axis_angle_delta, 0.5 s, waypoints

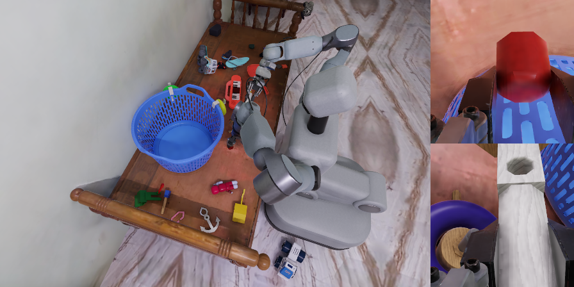R 327 -221 223, 22 74 -64, 89 11 43, 27. L 346 69 200, 21 -2 -98, 25 97 3, 30. Camera 241 638 1180, 16 -49 -86, -95 -31 0

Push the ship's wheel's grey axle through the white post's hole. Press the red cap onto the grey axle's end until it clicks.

right position: 1.9 -4.7 -7.5; rotation: 0.46 0.85 -0.26 30.9; gripper: 0.1
left position: -4.7 -18.5 4.5; rotation: -0.31 -0.08 -0.95 24.6; gripper: 0.0
